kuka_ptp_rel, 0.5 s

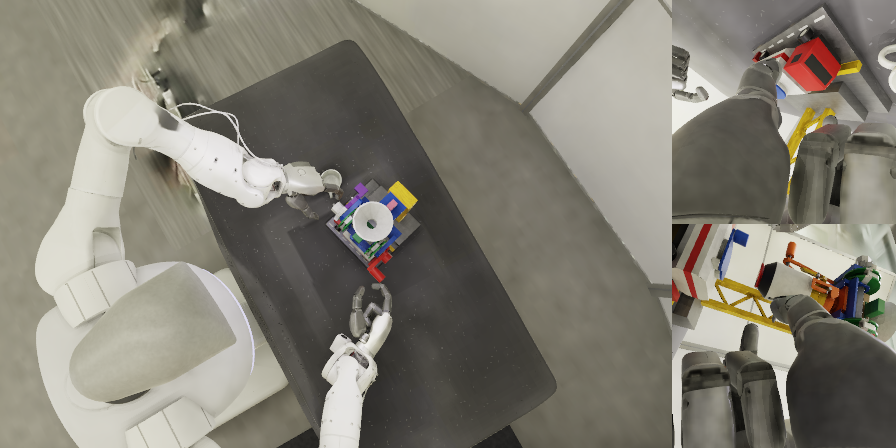R joints 64 -58 -11 99 -27 -32 18, 466 -100 128, 25 95 -19, -90 30 33, 22, tips -47 -82 194, -43 -109 193, -23 -77 97, -4 -81 91, 15 -88 82. L joints 112 -46 -54 105 -53 -27 -20, 475 143 108, 11 -45 -89, 97 24 0, 65, tips -52 61 200, -51 138 199, -21 75 100, -1 76 94, 18 83 84. Camera 385 -87 1322, 8 14 -99, 87 -50 0

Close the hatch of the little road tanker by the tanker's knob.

R: PTP_REL {A1 0.03, A2 -0.07, A3 -0.03, A4 0.10, A5 -0.01, A6 -0.10, A7 -0.03}
R: GRIP(24.1)
L: PTP_REL {A1 3.85, A2 -1.38, A3 -3.22, A4 2.61, A5 0.47, A6 -0.18, A7 0.61}
L: GRIP(68.3)
